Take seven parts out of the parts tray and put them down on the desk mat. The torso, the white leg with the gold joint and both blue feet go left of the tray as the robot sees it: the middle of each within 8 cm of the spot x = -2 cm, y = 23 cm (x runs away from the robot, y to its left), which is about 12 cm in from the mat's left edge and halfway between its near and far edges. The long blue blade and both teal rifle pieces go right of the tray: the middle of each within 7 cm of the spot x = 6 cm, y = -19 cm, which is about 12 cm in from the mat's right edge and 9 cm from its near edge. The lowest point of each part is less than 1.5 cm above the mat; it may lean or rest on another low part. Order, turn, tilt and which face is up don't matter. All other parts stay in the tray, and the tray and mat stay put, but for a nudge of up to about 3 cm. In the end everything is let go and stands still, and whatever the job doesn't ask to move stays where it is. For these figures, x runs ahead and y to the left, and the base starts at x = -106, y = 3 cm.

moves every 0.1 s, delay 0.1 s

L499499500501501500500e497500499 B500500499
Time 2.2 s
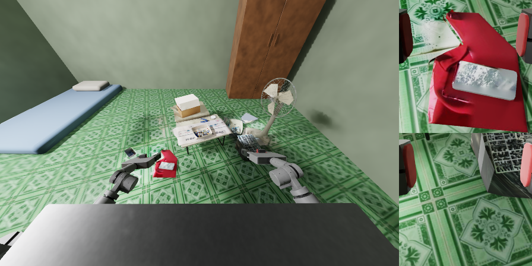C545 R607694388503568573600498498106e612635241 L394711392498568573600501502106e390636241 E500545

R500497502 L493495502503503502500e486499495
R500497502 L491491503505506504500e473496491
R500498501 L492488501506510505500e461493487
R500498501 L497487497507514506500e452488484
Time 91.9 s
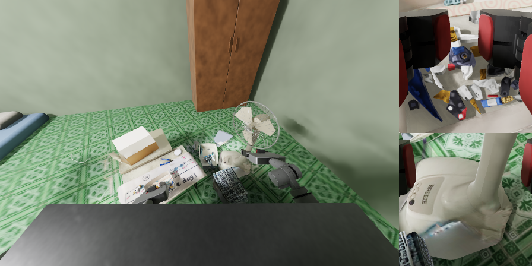C545 R603692393502568573600498499106e610631245 L418716332479579557594500534031e397632217 E500545

L500510500500500500517
L500510500
L500510500500500500507
L500510500500500500512
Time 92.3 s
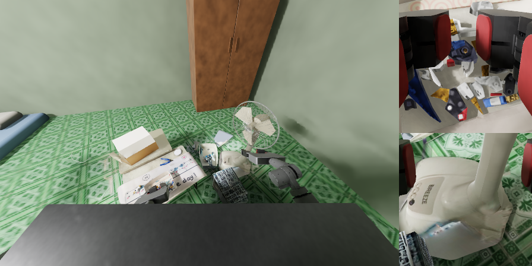C545 R603692393502568573600498499106e610631245 L418720333479579558594500534036e396632217 E500545

L501510501500500500505
L501508499500500500507
L500500500500500500500 B500500500
L500500500500500500506
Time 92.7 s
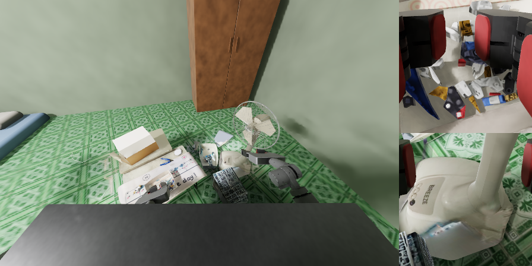C545 R603692393502568573600498499106e610631245 L418719334480578559594499534041e396632217 E500545

L500501501500500500508
hold
L500500500500500500505
hold
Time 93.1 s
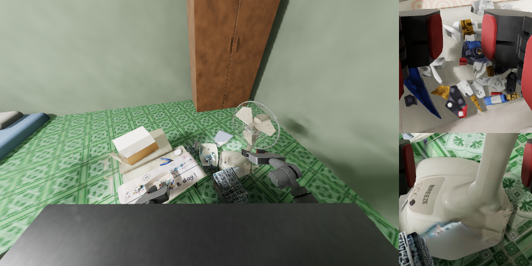C545 R603692393502568573600498499106e610631245 L418719333479579558594499535049e396632217 E500545

hold
L500501500500500500507
L500501499500500500509
hold
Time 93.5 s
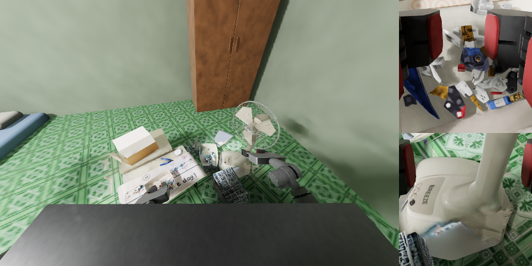C545 R603692393502568573600498499106e610631245 L418720333479578558594499534044e396632217 E500545

L500499500500500500507
L500500500500500500510
hold
L500500500500500500508
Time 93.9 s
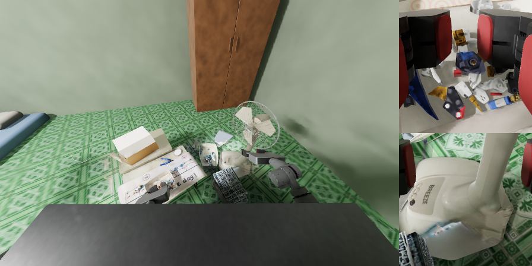C545 R603692393502568573600498499106e610631245 L418719333479578559594499534039e396632217 E500545

L500500500500500500512
hold
L500500500500500500516
hold
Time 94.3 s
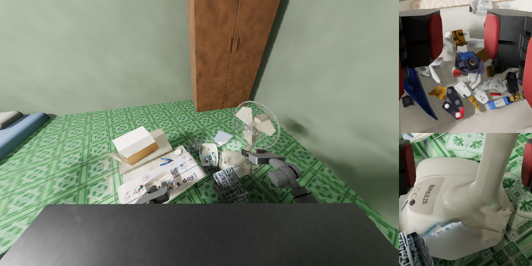C545 R603692393502568573600498499106e610631245 L418719334479578559594499534050e396632217 E500545

hold
L500499501500500500513
hold
hold
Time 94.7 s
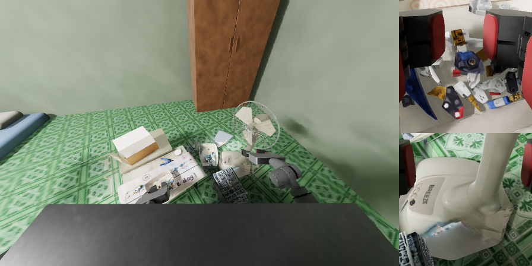C545 R603692393502568573600498499106e610631245 L419720333480578559594499534037e396632217 E500545

L500500500500500500511
hold
hold
L500500500500500500515
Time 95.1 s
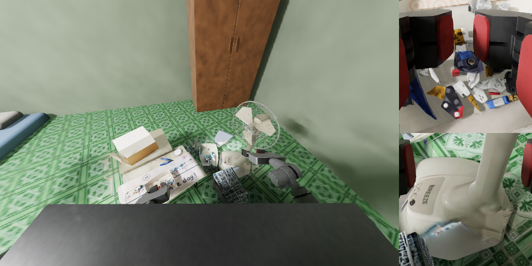C545 R603692393502568573600498499106e610631245 L419720334480578559594499534040e396632217 E500545

hold
hold
L500500500500500500513
hold
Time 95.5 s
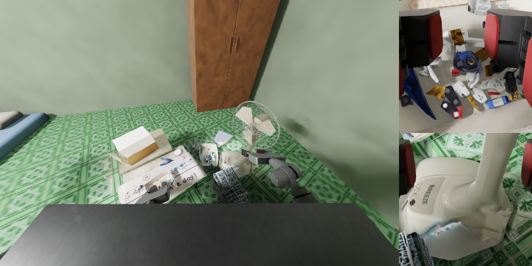C545 R603692393502568573600498499106e610631245 L419720334480578559594499534050e396632217 E500545

hold
L500500500500500500512
hold
hold
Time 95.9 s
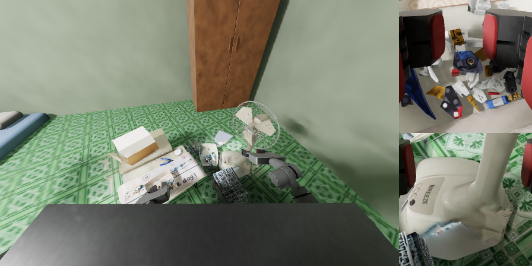C545 R603692393502568573600498499106e610631245 L419720334480578559594499534038e396632217 E500545

L500500500500500500512
hold
hold
L500500500500500500512
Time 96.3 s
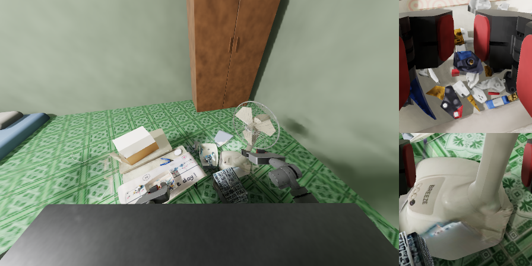C545 R603692393502568573600498499106e610631245 L419720334480578559594499534040e396632217 E500545

hold
hold
L500500499500500500511
hold
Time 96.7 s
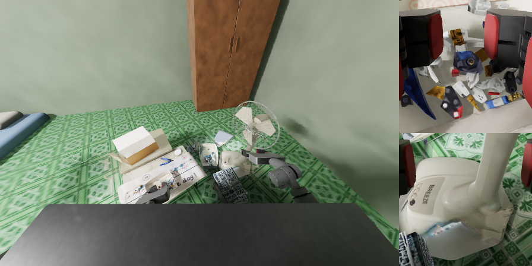C545 R603692393502568573600498499106e610631245 L419720334480578559594499534050e396632217 E500545

hold
L500500501500500500514
hold
hold
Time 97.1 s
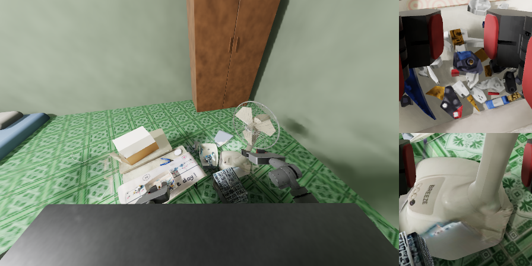C545 R603692393502568573600498499106e610631245 L419720334480578559594499534040e396632217 E500545

L500500500500500500511
hold
hold
L500499500500500500509
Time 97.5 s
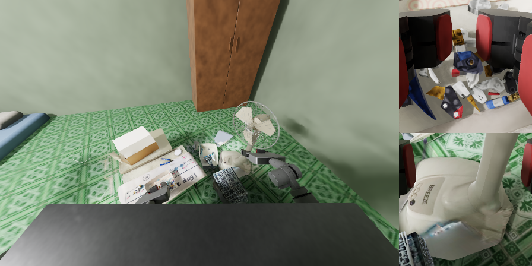C545 R603692393502568573600498499106e610631245 L419720334480578559594499534039e396632217 E500545

L500499500500500500507
hold
L500500500500500500507
L500500500500500500510
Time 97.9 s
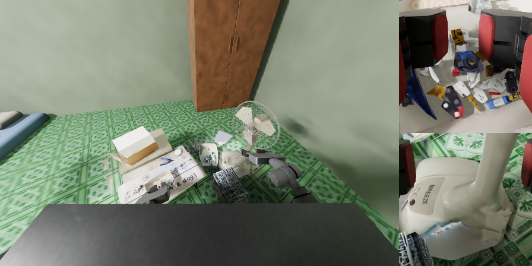C545 R603692393502568573600498499106e610631245 L419720333480579559594499534045e396632217 E500545

hold
L500500500500500500506
L500494500500500500507
L500488500500500500495
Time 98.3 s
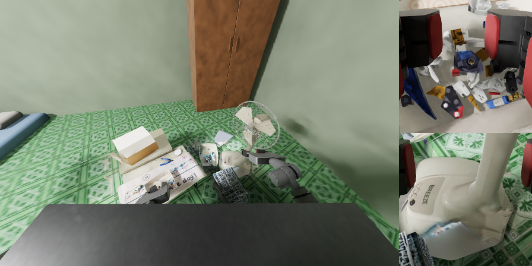C545 R603692393502568573600498499106e610631245 L419719333480579558594499534045e396632217 E500545

L500489499500500500506
L500488500500500500510
L500487500
L500488500499500501505
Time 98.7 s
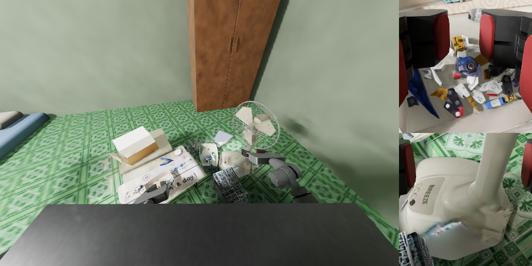C545 R603692393502568573600498499106e610631245 L419714334480579558594499534035e397632217 E500545

L500488500499501501517
L500487500
L501487501500500500509e508499498
L500494500500500500513e507499498
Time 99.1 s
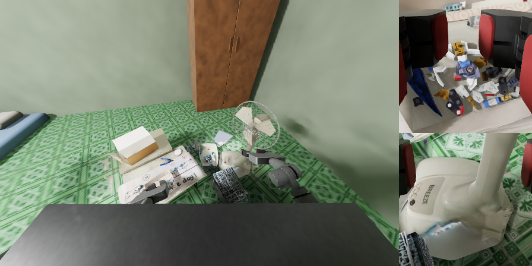C545 R603692393502568573600498499106e610631245 L419709334480579558594500534045e399632217 E500545

hold
L500500500499500500507
L500499500500500500509
hold
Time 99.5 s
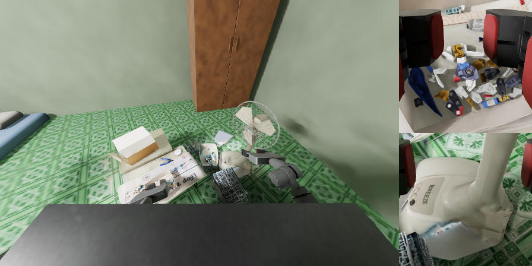C545 R603692393502568573600498499106e610631245 L419708333480579557594500533040e400631217 E500545

L500500501500500500509
L500500500500500500506
hold
L500500500500500500510
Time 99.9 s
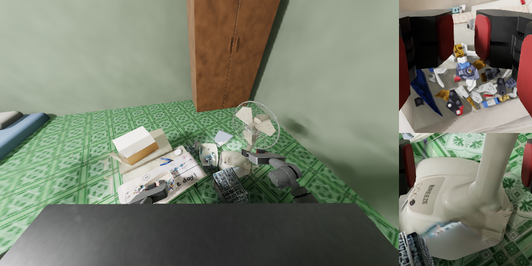C545 R603692393502568573600498499106e610631245 L419708333480579557594500534037e400631217 E500545

L500500500500500500511
hold
L500500500500500500511
L500500501500500500508
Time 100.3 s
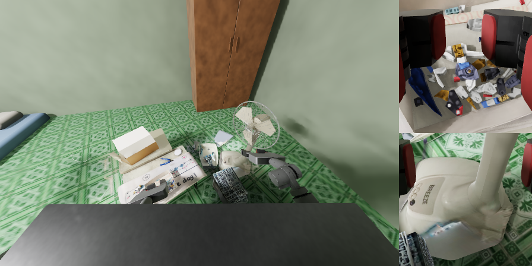C545 R603692393502568573600498499106e610631245 L419708333480579558594500534047e400631217 E500545

hold
L500500500500500500512
L500500500500500500505
hold
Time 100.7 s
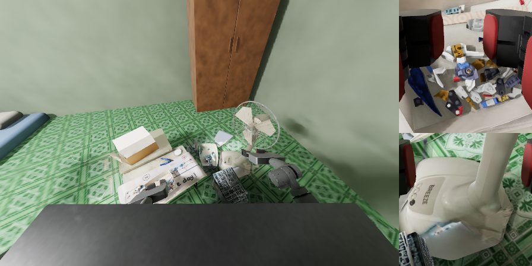C545 R603692393502568573600498499106e610631245 L419708333480579558594500534038e400631217 E500545

L500500500500500500512
hold
hold
L500500500500500500512
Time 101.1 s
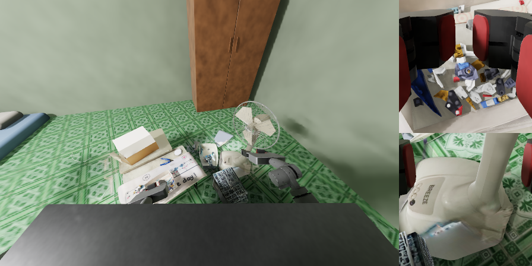C545 R603692393502568573600498499106e610631245 L419708333480579558594500534038e400631217 E500545

hold
L500500500500500500540
L500500500500500500540
L500500500500500500531
